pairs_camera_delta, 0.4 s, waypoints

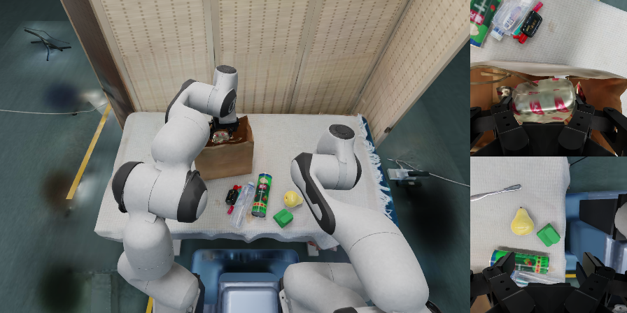R 278 119 1000, -4 58 82, -6 81 -58, 85. L -62 -85 1144, -10 63 77, -96 12 -23, 65. Camera 1205, 1 -55 -84

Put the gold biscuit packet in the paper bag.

L: position x=+12 y=+38 z=+91 rotation rx=-7.9 ry=+6.1 rz=-1.8 grip=-40
